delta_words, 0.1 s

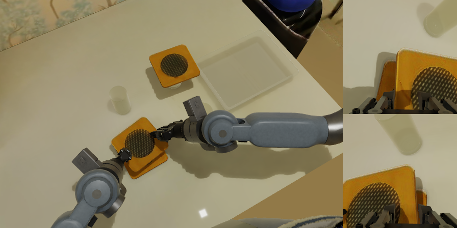R -54 884 329, -61 75 24, 72 40 57, 31. L -154 882 252, 3 85 53, 69 -40 60, 32. Camera 971, 0 91 41, 100 0 0

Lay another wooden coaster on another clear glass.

R left 13 up 13 near 5 tipnear 1 ccw 1 tipleft 1 close 2 L right 8 up 12 away 10 tipaway 1 cw 1 tipright 1 close 2
